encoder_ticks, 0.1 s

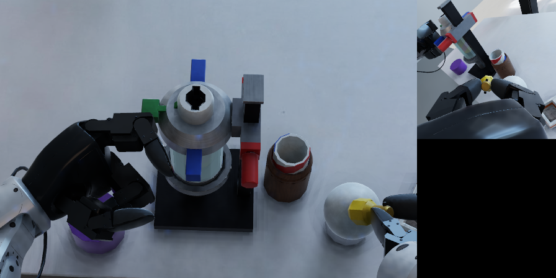R joints -24 -4 -10 -13 -66 90 52, 308 -159 126, 49 76 -43, 60 -65 -47, 12, tips -13 67 124, -13 87 122, -50 35 57. L joints -31 23 -22 39 -42 -14 -45, 300 49 196, -44 -85 29, 90 -40 19, 34, tips 7 58 126, 8 100 133, 44 38 56. Camera 4 -1 863, 46 1 -89, 2 -100 0
1777,2002,1937,1895,1295,3074,2635,12,-13,67,124,-13,87,122,-50,35,57,1690,2313,1803,2488,1575,1887,1541,34,7,58,126,8,100,133,44,38,56

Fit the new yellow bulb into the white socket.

1812,2092,1836,1795,1308,3047,2715,0,-13,67,124,-13,87,122,-50,35,57,1696,2310,1802,2485,1572,1887,1543,41,7,58,126,8,99,133,44,38,56
